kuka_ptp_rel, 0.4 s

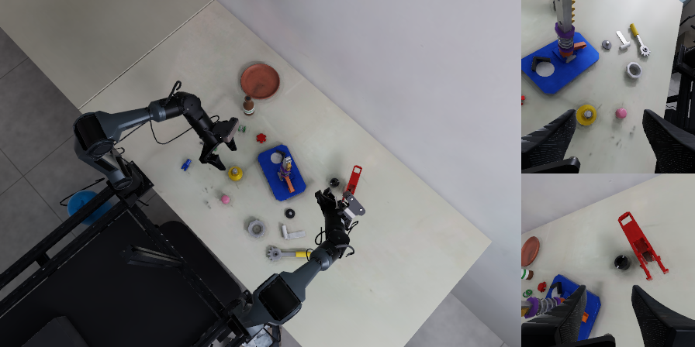R joints -4 106 -61 71 32 -56, 448 -224 127, 59 45 -67, 8 -86 -51, 53. L joints -13 94 -64 -45 64 67, 282 90 192, 1 -65 -76, -87 -38 31, 78. Camera 105 -255 1337, 18 20 -96, 73 -68 0

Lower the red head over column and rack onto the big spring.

R: PTP_REL {A1 -0.28, A2 2.94, A3 -1.77, A4 -0.21, A5 -4.02, A6 -15.52}
R: GRIP(52.8)
L: GRIP(78.1)
